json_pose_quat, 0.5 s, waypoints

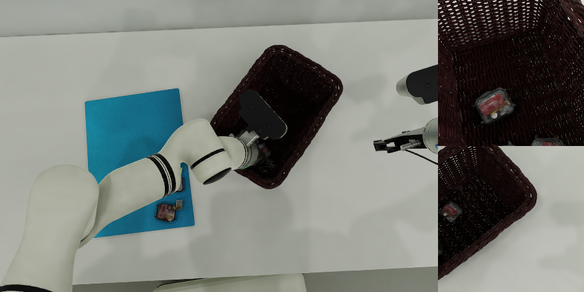R 320 -333 195, 25 5 -97, 18 -98 0, 51. L 363 -107 53, 20 -38 -90, -86 -50 2, 46. Camera 158 14 912, 26 -3 -96, -13 -99 0
{"right": {"position": [0.320, -0.333, 0.195], "rotation": [0.011, -0.988, -0.088, -0.129], "gripper": 0.051}, "left": {"position": [0.363, -0.107, 0.053], "rotation": [0.116, 0.847, -0.484, 0.185], "gripper": 0.046}}

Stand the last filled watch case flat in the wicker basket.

{"right": {"rotation": [0.011, -0.988, -0.089, -0.129], "gripper": 0.050}, "left": {"position": [0.375, -0.035, 0.135], "rotation": [0.108, 0.845, -0.488, 0.190], "gripper": 0.045}}
